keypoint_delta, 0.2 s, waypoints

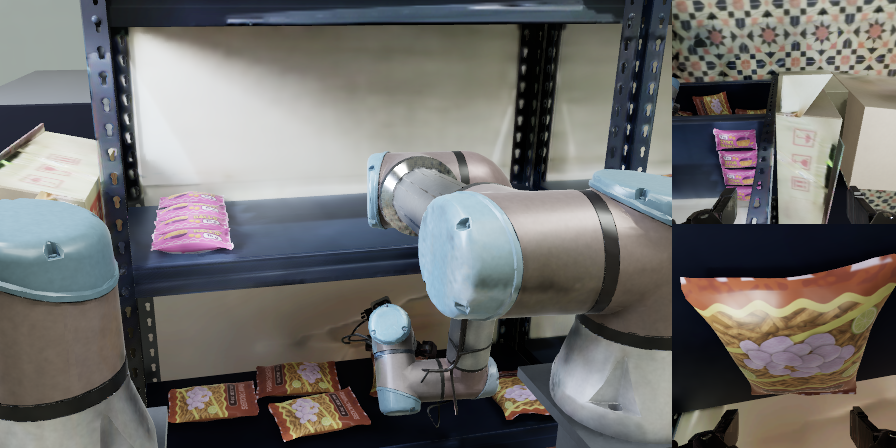R 150 746 1345, 18 61 77, -98 0 22, 88. L -363 -14 841, -9 89 44, -98 -1 -18, 87. Camera 820, 0 31 95, 100 0 0

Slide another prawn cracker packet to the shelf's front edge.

R496509500 L500500500496500499504500501
